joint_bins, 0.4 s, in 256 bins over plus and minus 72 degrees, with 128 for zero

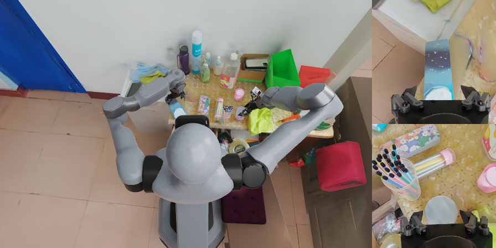R joints -116 -43 37 91 87 -6 -29, 492 -346 89, 27 31 -91, 78 -63 1, 75. L joints -14 -66 53 -77 -155 10 -87, 572 87 108, 16 8 -98, 45 -89 0, 89. Camera -189 12 1254, 46 1 -89, -3 -100 -2

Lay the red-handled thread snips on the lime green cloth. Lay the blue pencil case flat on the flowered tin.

149 134 113 130 121 125 116 201 128 128 128 128 128 128 128 255
